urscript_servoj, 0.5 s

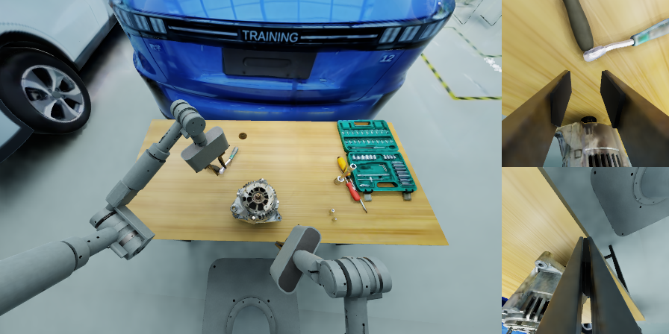R joints 107 -114 -111 -125 -24 101 128, 328 -95 86, 19 11 -98, -82 57 -9, 0. L joints -153 -95 132 -91 -26 110 -94, 616 134 82, -6 -16 -99, 70 -71 7, 36. Base. Head 0 63. Camera 305 0 710, 45 1 -89, 1 -100 0
servoj([1.8701, -1.9957, -1.9300, -2.1762, -0.4275, 1.7661, 2.2335]) # right
rq_move(255) # right
servoj([-2.6660, -1.6619, 2.3005, -1.5838, -0.4509, 1.9232, -1.6481]) # left
rq_move(151) # left
set_base([0.000, 0.000, 0.0000])
set_head([0.0002, 1.0990])

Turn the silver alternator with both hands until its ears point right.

servoj([-2.6801, -1.6552, 2.3510, -1.6463, -0.5020, 1.9510, -1.3755]) # left
set_base([0.000, 0.000, 0.0001])
